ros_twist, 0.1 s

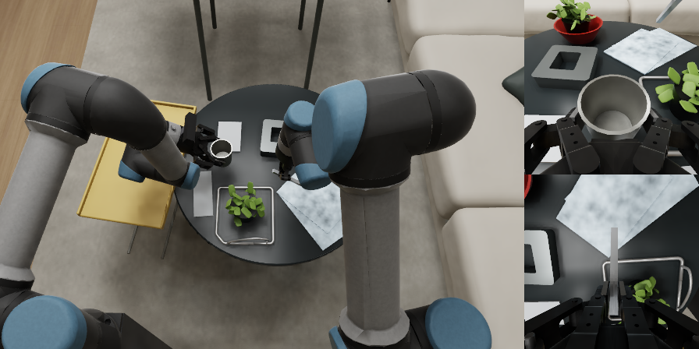R 484 -83 175, 4 9 -99, -100 8 -3, 9. L 589 102 93, 0 -82 -57, -100 0 0, 61. Camera -114 -2 1284, 47 -2 -88, 0 -100 2

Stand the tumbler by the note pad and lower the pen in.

right_twist: {linear: {x: 0.118, y: 0.106, z: 0.039}, angular: {x: 0.89, y: -0.08, z: -0.12}}
right_gripper: {position: 0.000}
left_twist: {linear: {x: -0.005, y: -0.236, z: -0.036}, angular: {x: 0.00, y: 0.00, z: 0.00}}
left_gripper: {position: 0.021}
